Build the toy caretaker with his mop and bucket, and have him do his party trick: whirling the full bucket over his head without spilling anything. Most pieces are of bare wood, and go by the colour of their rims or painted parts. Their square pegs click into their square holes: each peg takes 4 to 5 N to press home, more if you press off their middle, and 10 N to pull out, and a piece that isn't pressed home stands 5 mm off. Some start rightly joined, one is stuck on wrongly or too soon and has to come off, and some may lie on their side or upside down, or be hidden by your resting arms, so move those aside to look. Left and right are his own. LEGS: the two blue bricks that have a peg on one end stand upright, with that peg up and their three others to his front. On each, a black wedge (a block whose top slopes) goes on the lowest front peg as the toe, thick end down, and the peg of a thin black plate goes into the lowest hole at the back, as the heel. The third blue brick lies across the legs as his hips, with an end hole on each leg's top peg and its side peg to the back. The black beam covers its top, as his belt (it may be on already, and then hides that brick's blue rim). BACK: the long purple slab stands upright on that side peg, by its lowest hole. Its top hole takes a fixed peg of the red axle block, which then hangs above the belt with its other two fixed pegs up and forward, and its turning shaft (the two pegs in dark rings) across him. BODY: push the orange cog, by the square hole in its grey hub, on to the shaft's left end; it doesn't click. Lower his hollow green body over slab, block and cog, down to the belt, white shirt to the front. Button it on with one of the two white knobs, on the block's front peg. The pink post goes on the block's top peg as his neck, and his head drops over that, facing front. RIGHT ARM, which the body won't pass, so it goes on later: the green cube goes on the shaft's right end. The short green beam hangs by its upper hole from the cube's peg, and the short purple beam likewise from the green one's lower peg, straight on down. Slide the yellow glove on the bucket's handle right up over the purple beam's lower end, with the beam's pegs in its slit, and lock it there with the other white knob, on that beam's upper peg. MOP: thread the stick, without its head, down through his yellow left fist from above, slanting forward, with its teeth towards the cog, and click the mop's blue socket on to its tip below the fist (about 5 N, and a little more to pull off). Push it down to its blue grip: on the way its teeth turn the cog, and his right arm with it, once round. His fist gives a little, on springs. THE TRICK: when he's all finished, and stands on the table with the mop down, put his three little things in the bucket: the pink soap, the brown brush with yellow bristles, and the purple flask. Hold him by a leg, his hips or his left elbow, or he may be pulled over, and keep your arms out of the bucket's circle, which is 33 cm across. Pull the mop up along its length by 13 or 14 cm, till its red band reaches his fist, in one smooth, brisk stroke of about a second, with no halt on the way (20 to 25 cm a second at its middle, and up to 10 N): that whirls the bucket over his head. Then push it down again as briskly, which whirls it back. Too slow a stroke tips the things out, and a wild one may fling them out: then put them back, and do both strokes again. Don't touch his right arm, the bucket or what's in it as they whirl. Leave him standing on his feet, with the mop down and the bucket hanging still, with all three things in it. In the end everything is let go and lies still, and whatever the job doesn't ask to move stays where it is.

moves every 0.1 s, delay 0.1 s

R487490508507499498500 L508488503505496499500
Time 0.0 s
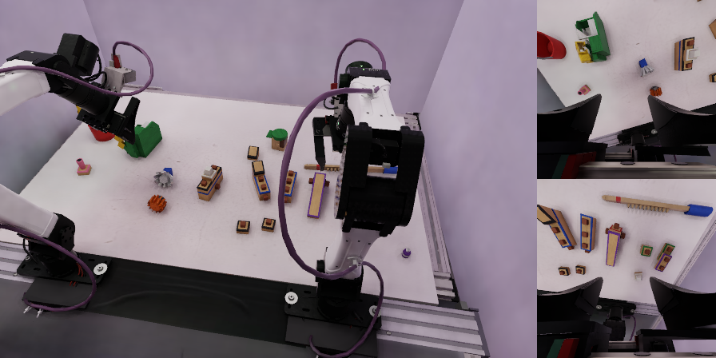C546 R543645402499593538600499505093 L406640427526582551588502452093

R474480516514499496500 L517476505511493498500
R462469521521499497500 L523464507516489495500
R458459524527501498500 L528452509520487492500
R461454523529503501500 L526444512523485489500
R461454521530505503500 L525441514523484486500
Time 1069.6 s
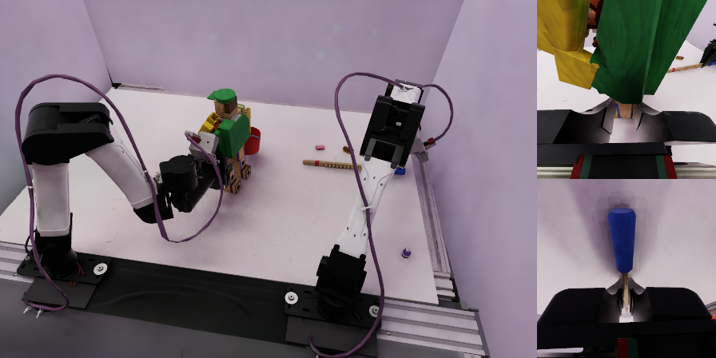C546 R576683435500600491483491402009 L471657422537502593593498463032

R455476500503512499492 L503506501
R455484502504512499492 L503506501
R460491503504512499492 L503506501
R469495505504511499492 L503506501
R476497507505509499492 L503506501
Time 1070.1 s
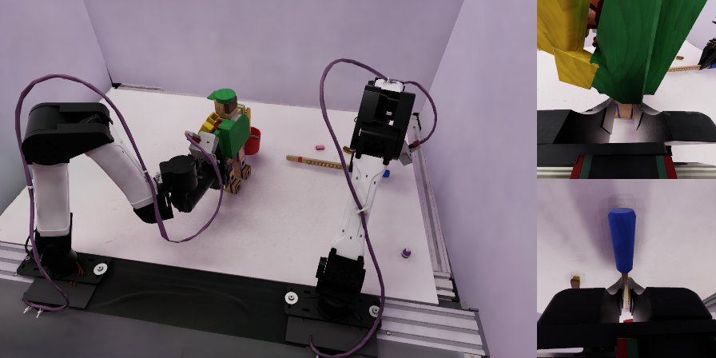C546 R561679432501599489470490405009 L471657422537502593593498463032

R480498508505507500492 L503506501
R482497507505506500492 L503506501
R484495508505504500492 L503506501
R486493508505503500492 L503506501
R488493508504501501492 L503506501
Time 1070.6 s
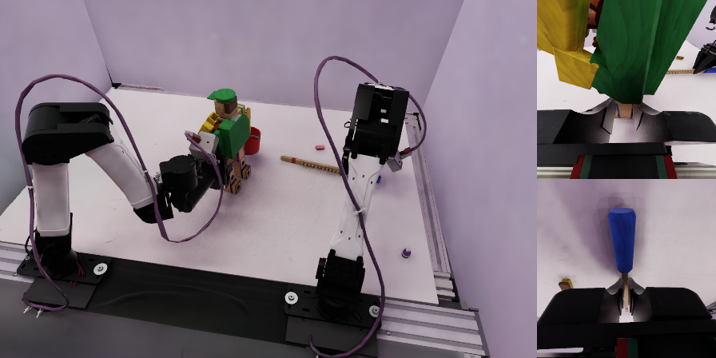C546 R557682431501599490463491408009 L471657422537502593593498463032

R489496507504501501492 L503506501
R489499505503500501492 L503506501
R489500504503500501492 L503506501
R490499505 L503506501
R491498505 L503506501
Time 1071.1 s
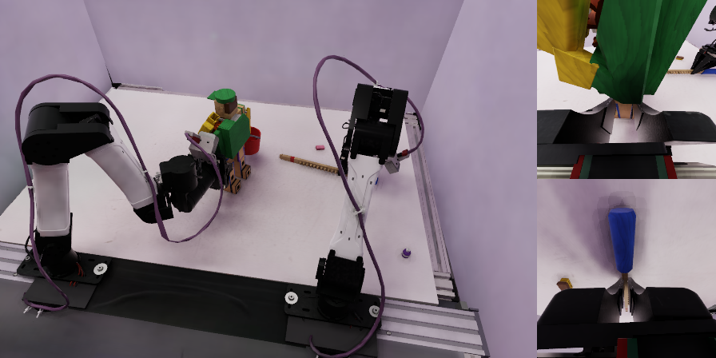C546 R556683432500600492461492408009 L471657422537502593593498463032

R491497505 L503506501
R492496504 L503506501
R492496503 L503506501
R493496503 L503506501
R493496503 L503506501
R493496503 L503506501
R493496503 L503506501
R493496503 L503506501
R493496503 L503506501
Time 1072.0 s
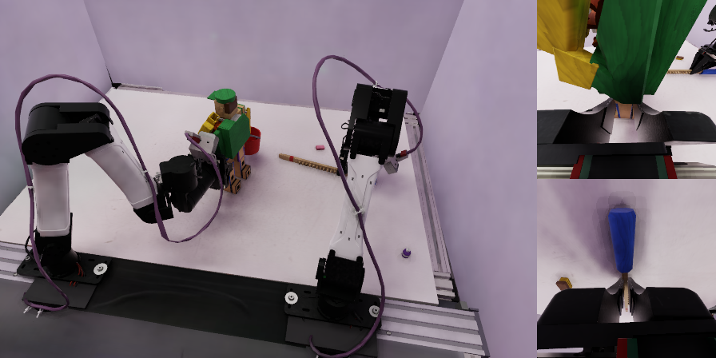C546 R555683433500600493461493408009 L471657422537502593593498463032

R495496501 L503506501
R499496501 L503506501
R501496500 L503506501
R501496500 L503506501
R501496500 L503506501
R501496500 L503506501
R502496500 L503506501
R502496500 L503506501
R501496500 L503506501
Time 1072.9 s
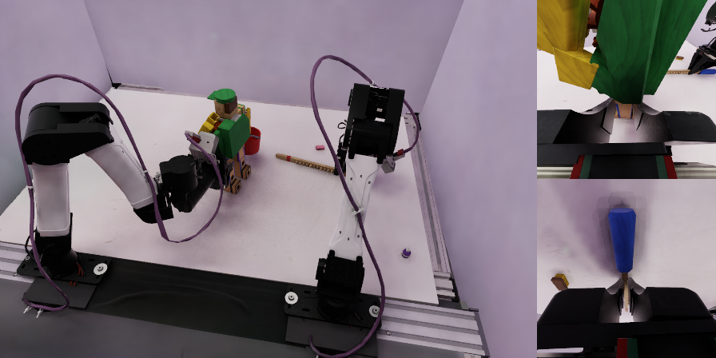C546 R554683433500600493462494408009 L471657422537502593593498463032

R501497500 L503506501
R501498500 L503506501
R501498500 L503506501
R501498500 L503506501
R501498500 L503506501
R501500500 L503506501
R501502500 L503506501
R501502500500500500517 L503506501
R501501500500500500517 L503506501
R501500501500500500516 L503506501
L503506501
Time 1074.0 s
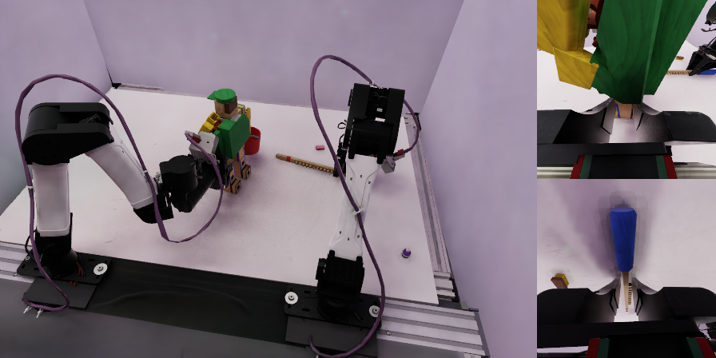C546 R554683433500600493462494408024 L471657422537502593593498463032

L503506501
L503506501
L503506501
R501497501500500500515 L503506501
R501494501500500500515 L503506501
R507487498503500501511 L503506501
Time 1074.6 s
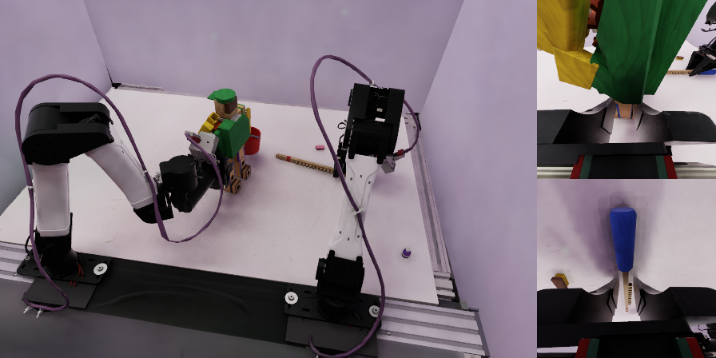C546 R554683433500600493462494408034 L471657422537502593593498463032

R512479496506499502500 L503506501
R521476492510499505500 L503506501
R526478489513498507500 L503506501
R522488490511497507500 L503506501
R517496494510496507500 L503506501
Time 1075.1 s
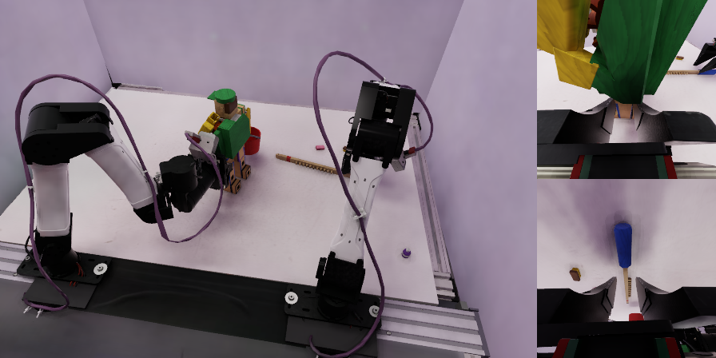C546 R561676429498600502459501409040 L471657422537502593593498463032

R511501498510494507500 L503506501
R509501499510494507500 L503506501
R510499498510495506500 L503506501
R510497500509496504500 L503506501
R507499501509496504500 L503506501
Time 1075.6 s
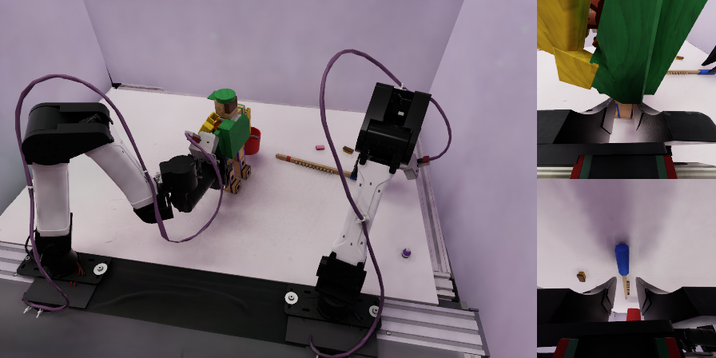C546 R566676427493599509461506408040 L471657422537502593593498463032

R505501502508496504500 L503506501
R505504501508497504500 L503506501
R507504501507497504500 L503506501
R506503502507497503500 L503506501
R504501503506497503500 L503506501
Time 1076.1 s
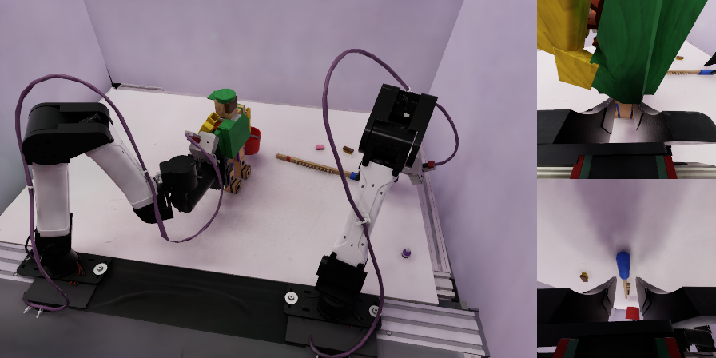C546 R568677426490599514462509408040 L471657422537502593593498463032

R501501503505497502500 L503506501
R500500502504497502500 L503506501
R500500502503498502500 L503506501
R500499502503498502500 L503506501
R500499502503498502500 L503506501
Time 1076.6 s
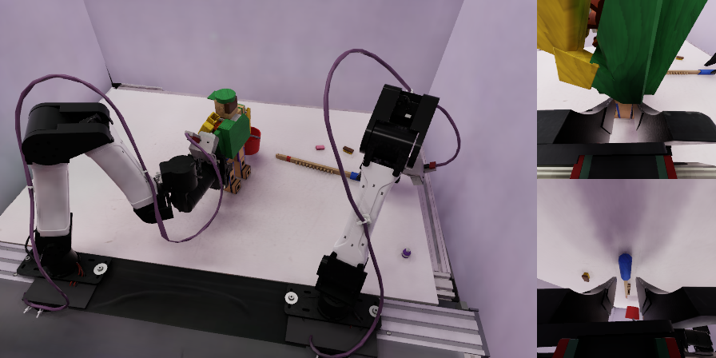C546 R568678427490598516462511408040 L471657422537502593593498463032

R500499502503498502500 L503506501
R500499502503498502500 L503506501
R500503502503498502494 L503506501
R501507502503498503494 L503506501
R501510502503498503495 L503506501
R501511502502498503500 L503506501
R500514502501498502500 L503506501
R499516502 L503506501
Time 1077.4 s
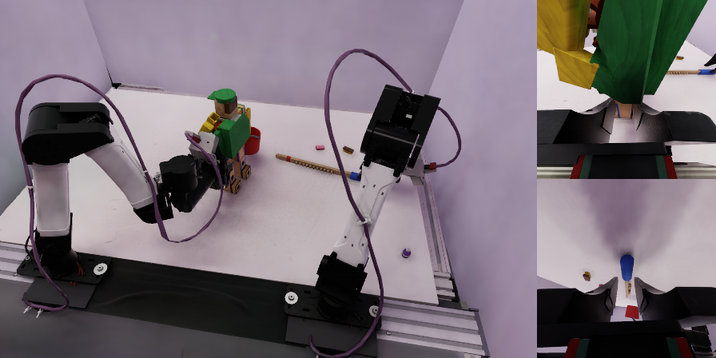C546 R569678427489598518463513408034 L471657422537502593593498463032

R498518501 L503506501
R498517500499499503500 L503506501
R497516500499499503500 L503506501
R497515500499499503500 L503506501
R497515499498499503500 L503506501
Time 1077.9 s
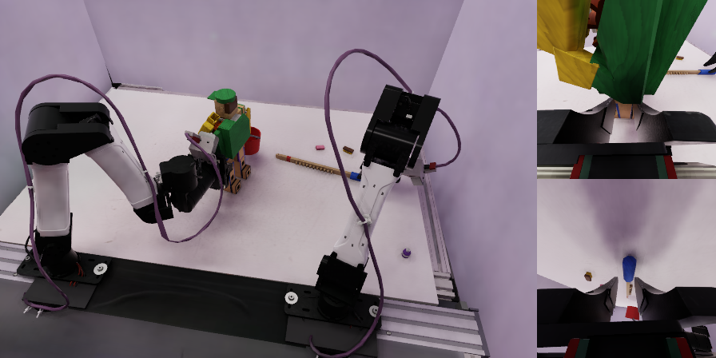C546 R569678428490598520463515408034 L471657422537502593593498463032

R497515499498499504500 L503506501
R497515498498499504500 L503506501
R497515498498499504500 L503506501
R497515498498499503500 L503506501
R497515498498499503500 L503506501
R497515498498499503500 L503506501
R497515498498499503500 L503506501
R497515498498499503500 L503506501
R497513498498499503500 L503506501
R498509499 L503506501
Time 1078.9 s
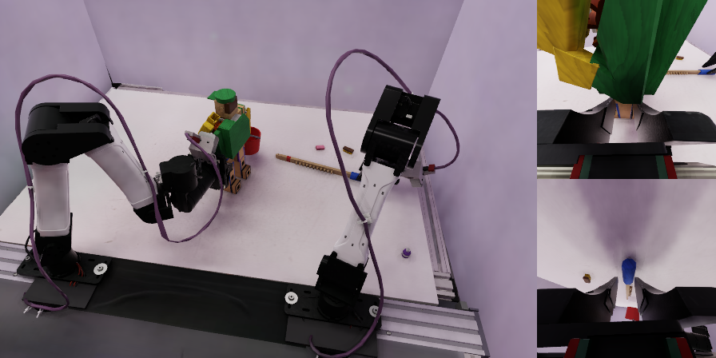C546 R569681428488598519463513408034 L471657422537502593593498463032

R499503500 L503506501
L503506501
L503506501
L503506501
L503506501
R501499500500500500478 L503506501
R501499500500500500478 L503506501
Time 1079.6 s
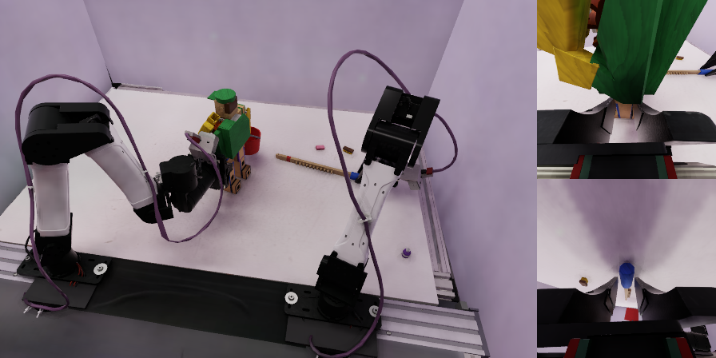C546 R568682428487598518464512408031 L471657422537502593593498463032

R501499500500500500484 L503506501
R501499500500500500490 L503506501
R501499500500500500490 L503506501
R501499500500500500490 L503506501
L503506501
L503506501
L503506501
L503506501
L503506501
L503506501
L503506501
R500487500499500497490 L503506501
R500475499498500494490 L503506501
R499452498496499488490 L503506501
R498429498496499483490 L503506501
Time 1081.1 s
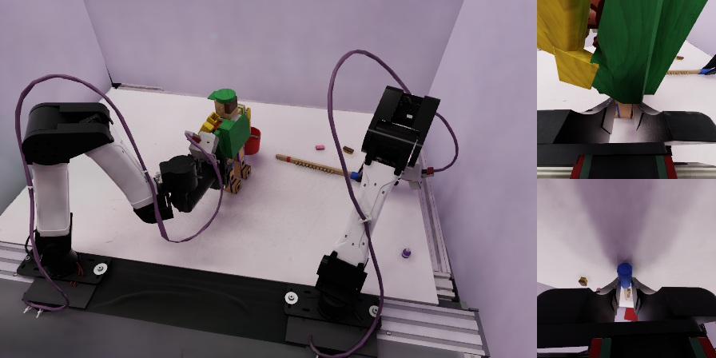C546 R569681426488598515464510407022 L471657422537502593593498463032

R497434499498499485490 L503506501
R496449498500500489490 L503506501
R498474494499502494490 L503506501
R499491493497502497490 L503506501
R500493496498502497490 L503506501
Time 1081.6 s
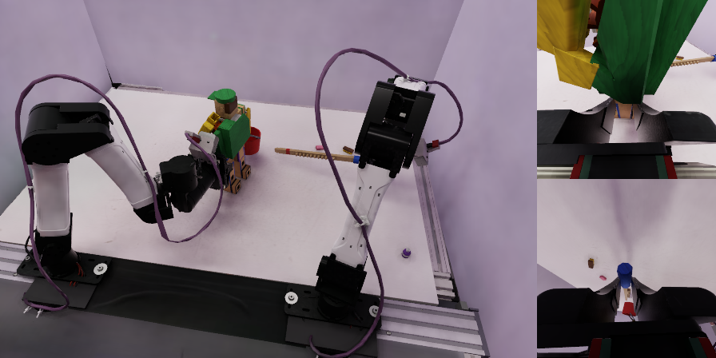C546 R567666426498599513469511406022 L471657422537502593593498463032

R501493500500502497490 L503506501
R501492502501502497490 L503506501
R501492503501502497490 L503506501
R501492503501502497490 L503506501
R501492503501502497490 L503506501
R502492503502502497490 L503506501
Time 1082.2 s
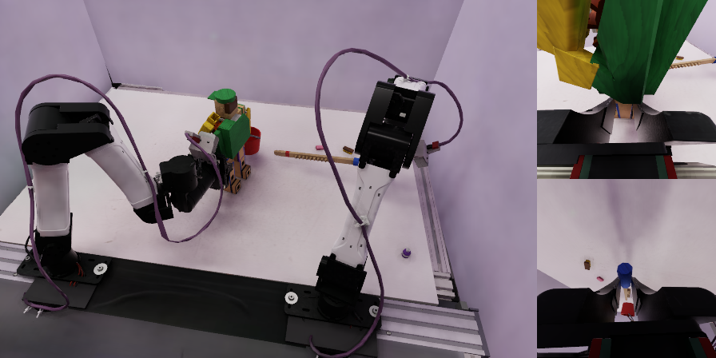C546 R567666425498599511469510406022 L471657422537502593593498463032

R502492504502502497490 L503506501
R502492504502502497490 L503506501
R502492503502502497490 L503506501
R502492504502502497490 L503506501
R501492504502501497490 L503506501
